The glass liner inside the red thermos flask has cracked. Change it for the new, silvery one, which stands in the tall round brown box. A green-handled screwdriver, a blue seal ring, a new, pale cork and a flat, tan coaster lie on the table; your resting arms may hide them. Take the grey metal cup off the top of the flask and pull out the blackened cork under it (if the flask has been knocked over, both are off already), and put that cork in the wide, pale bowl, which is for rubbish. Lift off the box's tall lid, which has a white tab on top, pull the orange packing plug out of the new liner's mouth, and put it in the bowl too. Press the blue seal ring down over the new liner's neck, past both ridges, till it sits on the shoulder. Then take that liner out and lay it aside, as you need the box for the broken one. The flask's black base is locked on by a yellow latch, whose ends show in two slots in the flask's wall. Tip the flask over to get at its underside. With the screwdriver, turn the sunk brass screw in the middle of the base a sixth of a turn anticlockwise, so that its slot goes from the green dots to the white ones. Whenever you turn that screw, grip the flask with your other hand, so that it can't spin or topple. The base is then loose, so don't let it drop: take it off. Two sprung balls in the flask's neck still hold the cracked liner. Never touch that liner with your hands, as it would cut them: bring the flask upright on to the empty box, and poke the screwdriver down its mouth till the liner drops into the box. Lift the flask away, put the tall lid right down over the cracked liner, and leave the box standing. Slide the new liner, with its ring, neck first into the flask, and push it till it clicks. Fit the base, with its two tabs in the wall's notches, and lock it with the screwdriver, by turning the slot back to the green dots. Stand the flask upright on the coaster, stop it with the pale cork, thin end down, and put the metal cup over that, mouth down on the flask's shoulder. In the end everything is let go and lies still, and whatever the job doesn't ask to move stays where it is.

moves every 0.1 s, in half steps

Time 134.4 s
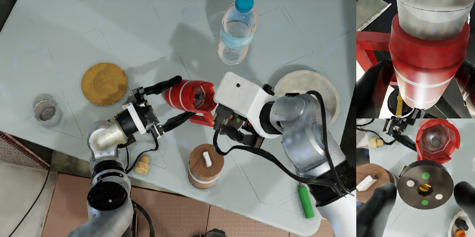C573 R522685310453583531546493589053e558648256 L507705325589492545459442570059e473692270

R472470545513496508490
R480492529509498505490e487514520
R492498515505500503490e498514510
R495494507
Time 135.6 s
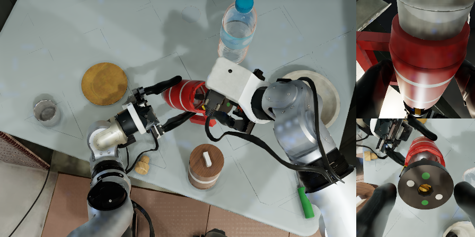C573 R519683315450580534545490589053e555650260 L507705325589492545459442570059e473692270

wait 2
R493510505502498498490
R488520512503496495490
R484526515501496496490
R490526514501498496490
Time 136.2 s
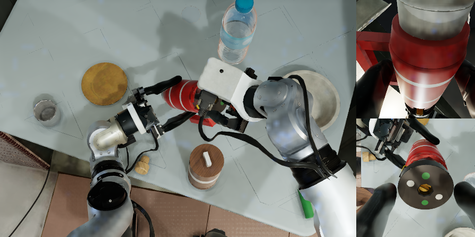C573 R516686317450580534542488590053e554650261 L507705325589492545459442570059e473692270

R495520509
R499520506
R497520507
R497520505
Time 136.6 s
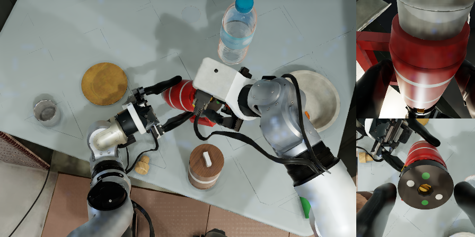C573 R515688318450580534541487590053e553652262 L507705326589492546459442570059e473692270

R497518507
R497520505
R495520505
R497516505
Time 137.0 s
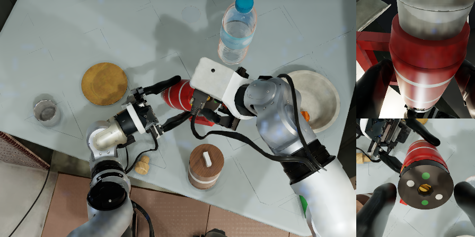C573 R514690319451580534542487590053e552653263 L506705326588493546459442570059e473692270

R498512500
R500508500
R500508498
R500508498
R500508498
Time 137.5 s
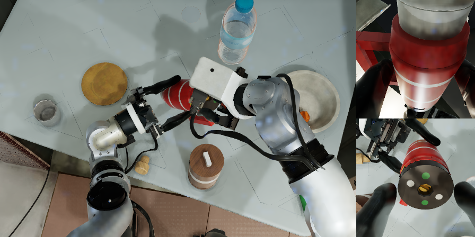C573 R514690319451580534542487590053e552653264 L506705326588493546459442570059e473692270

R500506498
R500506498
R500506500
R500504500
R500504500
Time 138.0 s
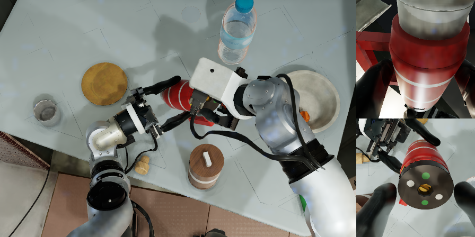C573 R514691319451580534542487590053e552653264 L506706326589493546459442570059e473692270

hold
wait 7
R502502500500500500515
R502502500498500500515
R500498498500500502511
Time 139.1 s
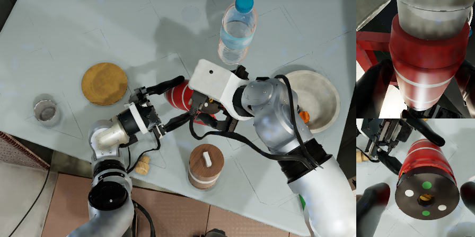C573 R514692319452581533542488590066e552653264 L508704325589491544460440570059e473692270

R500490500 L489508506496496501490
R500490500 L489508506
R498492502 L490508503
R500494502 L494504503
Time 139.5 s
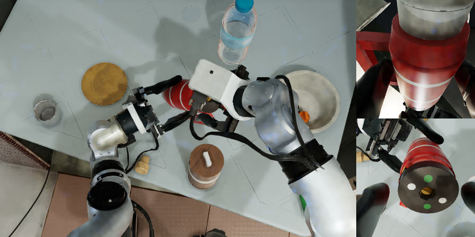C573 R514692319451581534542488590067e553653263 L507705326589492545459441570059e473692270

R522478485
R544462467504504501500
R562488442513508504492
R563522426518510509492
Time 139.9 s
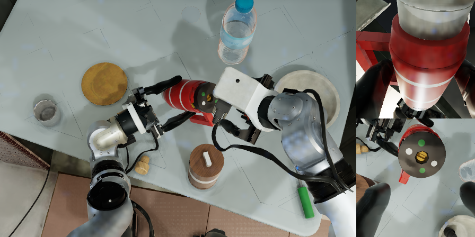C573 R525689313453578541549484586062e561652254 L507705326589492546459442570059e473692270

R562546418522510511488
R556544419524510511492
R553544423524514514488
R550546428525518518492
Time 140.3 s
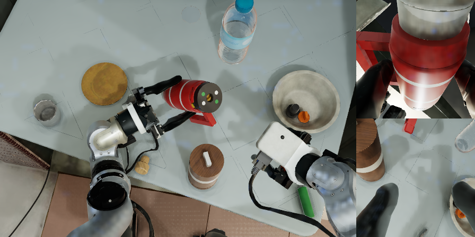C573 R540698299455569557561476576048e571656231 L507705326589492546459442570059e473692270

R548554432522524523493
R551556436520530525500
R555560439517536530500
R559564438515542532500
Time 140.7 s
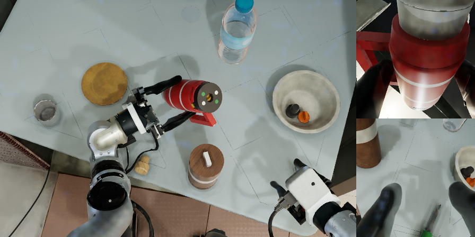C573 R550708288459555573578480559043e570655219 L507705326589492546459442570059e473692270

R566568439513548532500
R569570437511554535500
R564564444507552533500
R563558446505548530500
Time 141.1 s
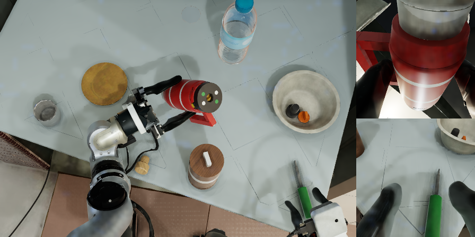C573 R560719279472543586594494533043e571661221 L507705326589492546459442570059e473692270

R550540458503536520500
R537530466500526512500
R525518476497516505500
R513516480494508503500
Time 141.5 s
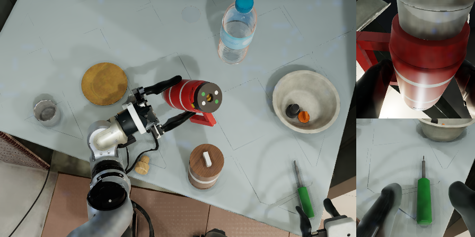C573 R565722277481537591598500520043e572666223 L507705326589492546459442570059e473692270

R507514481492504501500
R503516479492504501500
R501518478490502502500
R503516477490502502500
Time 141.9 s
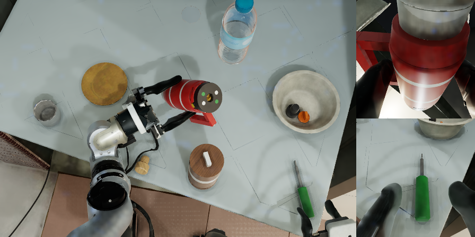C573 R566723276482538591598500519043e572666223 L507705326589492546459442570059e473692270

R500512486494502501500
R502508490
R501504494
hold
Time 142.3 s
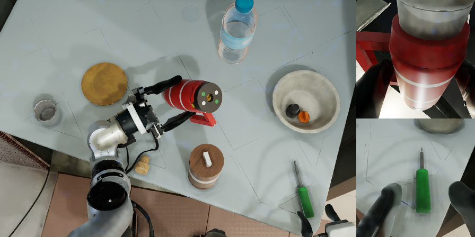C573 R566724274483540590598501518043e572667223 L507705326589492546459442570059e473692270

hold
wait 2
R497518519
R491534536
R496540537500498500500
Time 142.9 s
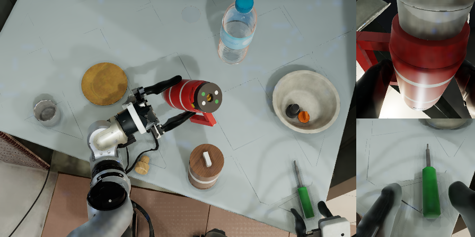C573 R564728277481541589598503520043e572670225 L507705326589492546459442570059e473692270

R505530532
R507518521
R504514514
R503506510
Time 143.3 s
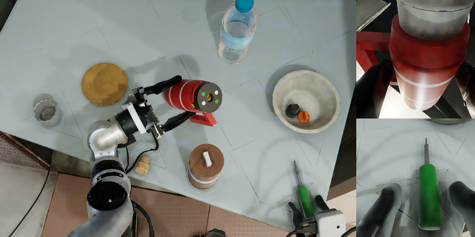C573 R564732279482541589598502519043e572674228 L507705326589492546459442570059e473692270

R503502508
R503498506
R501498506
R501498504
R501498504
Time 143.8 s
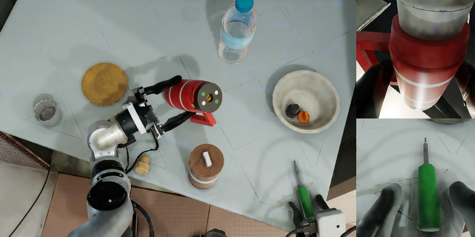C573 R564732280482541589598502519043e572674228 L507705326589492546459442570059e473692270

R501498504
hold
hold
hold
R500500502500500500464
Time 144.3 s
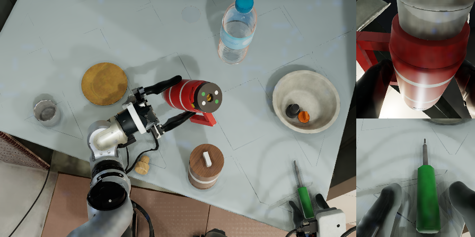C573 R564732280482541590598502519036e571674228 L507705326589492546459442570059e473692270

R500500502500500500464
R500500500500500500479
R498498500500500500490
R498498500500500500490
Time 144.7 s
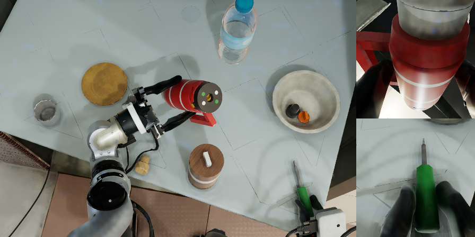C573 R564732280482541590598502519018e572674228 L507705326589492546459442570059e473692270

R498498500500500500490
R502464500503492495490
R500430500505484491490
R486426530509464480490
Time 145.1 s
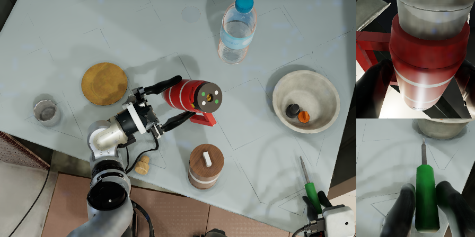C573 R566724282480538590597496524018e572669227 L507705326589492546459442570059e473692270

R469448559511448476490
R470458581514440470490
R481456586515440465490
R483452586515442463490
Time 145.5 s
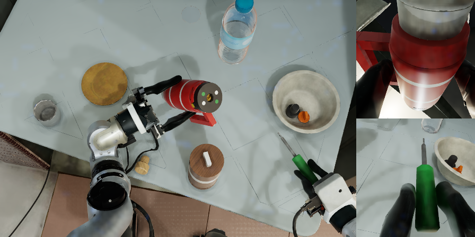C573 R560716295453537581580478556018e572667232 L507705326589492546459442570059e473692270

R487448585517444463490
R485442577516448461490
R487436571518454459490
R480430558517458455490
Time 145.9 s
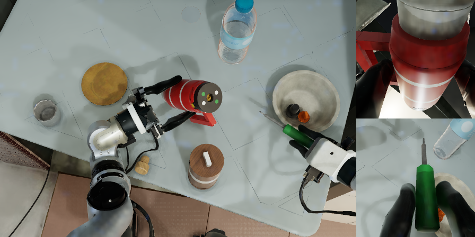C573 R555707308437543565549457576018e569668243 L507705326589492546459442570059e473692270

R475430548515460453490
R469426533514466449490
R462424526514470445490
R453424507511474442490
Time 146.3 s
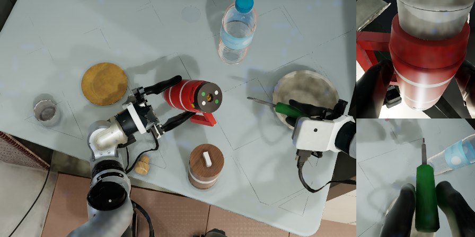C573 R549693314439557556514439578018e567659247 L507705326589492546459442570059e473692270

R449430496509478438490
R445426484510484436490
R438426479512486431490e494450475
R438420477514486431490e488454486
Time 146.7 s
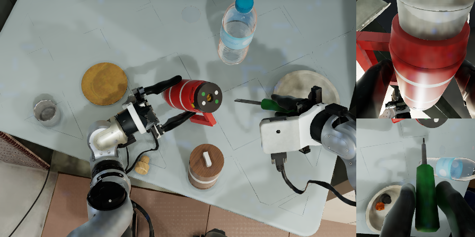C573 R540680311459574553480436574018e565647243 L507705326589492546459442570059e473692270

R438410479516486431490
R442422491516490445490
R449456496512492458490
R464486505509498476490
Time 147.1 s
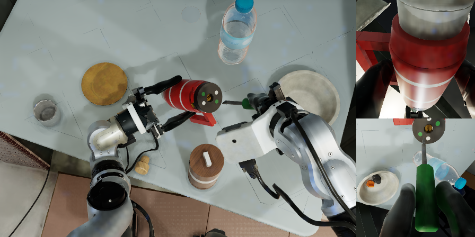C573 R531670309480581555455442568018e562640244 L507705326589492546459442570059e473692270

R476498512508498489490
R486496512508500497490
R491492509506498499490
R493490505
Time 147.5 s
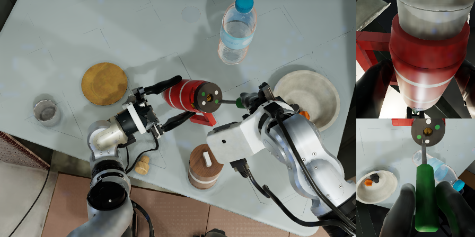C573 R529671309482581556454443567018e561640245 L507705326589492546459442570059e473692270

R493490505
R493488505
R493488505
R497488505
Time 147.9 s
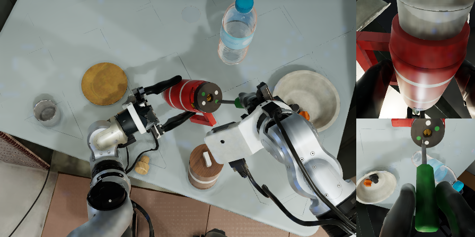C573 R529671310482581556453443567018e560640246 L507705326589492546459442570059e473692270

R497490505
R498492502
R498496502
hold
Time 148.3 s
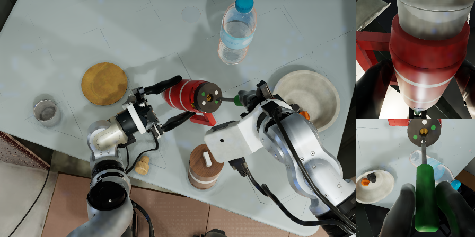C573 R528670310482580558453442566018e560640246 L507705326589492546459442570059e473692270

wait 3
R496508501502500500490
R490514503506500499490
R488520504
R492524503
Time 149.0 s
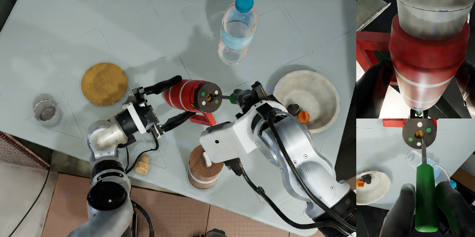C573 R527671311481577561452439563018e560640246 L507705326589492546459442570059e473692270

R496522503
R498518502
R500514500
R502514500
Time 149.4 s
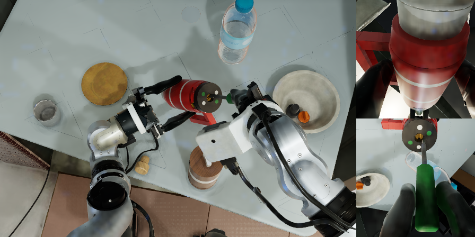C573 R526672312482577561452439563018e560640247 L507705326589492546459442570059e473692270

R504512497
R504510497
R504510497
R504510499
R504508499
R502504500
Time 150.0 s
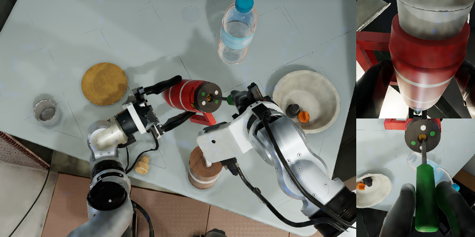C573 R526673311482578560452440564018e560640247 L507705326589492546459442570059e473692270

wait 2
R500504500
R500504500
R496508503
R493510505
